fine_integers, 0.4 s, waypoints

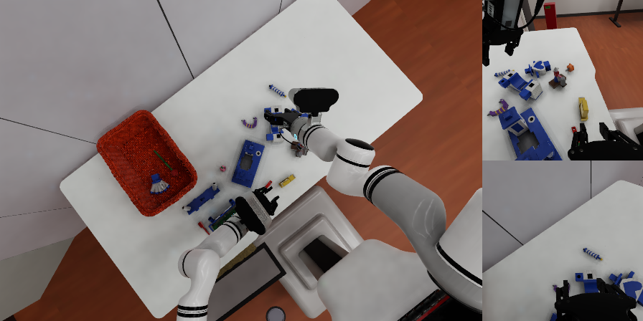R 476 -128 147, 57 -11 -82, -48 -85 -22, 54. L 295 28 80, -3 -71 -70, -100 4 0, 28. Camera 381 80 825, 8 -6 -100, -61 -79 0
47600,-12773,14677,-28117,8463,-9289,5357,29537,2823,8010,17122,-17919,7174,2799

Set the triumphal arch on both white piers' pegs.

46004,-13332,5481,-30530,9325,-8247,5394,29538,2798,8015,17115,-17929,7186,2926
